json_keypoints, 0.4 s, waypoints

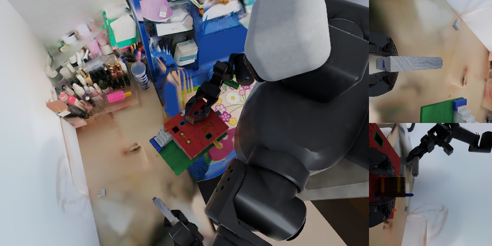R 261 -3 128, 7 100 0, 100 -7 0, 37. L 146 351 53, 68 -19 -70, -26 -96 0, 22. Camera 111 304 1000, 17 -30 -94, -86 -51 0
{"right": {"points": [252.9, -122.5, 128.4, 232.4, -0.9, 128.3, 289.6, -4.7, 128.5]}, "left": {"points": [63.8, 373.9, 137.7, 140.4, 331.1, 53.2, 151.5, 371.6, 53.2]}}

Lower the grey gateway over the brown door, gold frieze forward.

{"right": {"points": [252.8, -122.4, 128.4, 251.0, -2.0, 128.3, 271.0, -3.4, 128.4]}, "left": {"points": [67.1, 368.2, 187.9, 149.4, 331.1, 108.2, 156.4, 349.8, 109.3]}}
